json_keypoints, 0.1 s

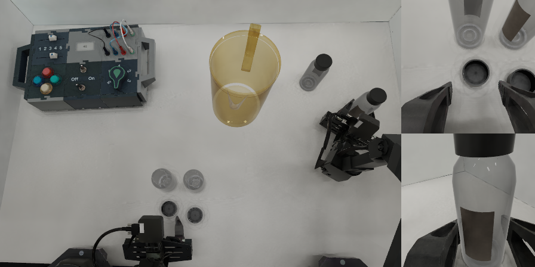R 455 -396 41, 85 -50 -16, -50 -86 -1, 45. L 148 119 53, 65 0 -76, 1 -100 1, 55. Camera 165 -3 835, 26 5 -96, 2 -100 -4
{"right": {"points": [352.6, -335.9, 59.9, 471.3, -367.5, 40.9, 438.6, -423.5, 40.4]}, "left": {"points": [70.2, 119.3, 143.7, 148.5, 81.5, 52.8, 148.0, 157.0, 52.3]}}

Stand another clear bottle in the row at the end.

{"right": {"points": [351.6, -334.9, 67.3, 467.8, -370.7, 48.1, 440.4, -417.8, 47.7]}, "left": {"points": [70.2, 119.4, 143.7, 148.4, 81.3, 52.7, 148.0, 157.3, 52.3]}}
